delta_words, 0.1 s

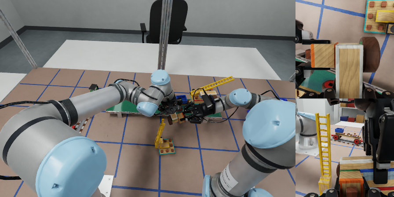R 193 689 493, -94 31 -16, -19 -8 98, 32. L 147 692 533, 30 94 15, -93 32 -17, 32. Camera 897, 1 74 67, 100 -1 0

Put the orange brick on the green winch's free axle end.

R left 2 down 1 near 1 close 32 L right 0 close 32
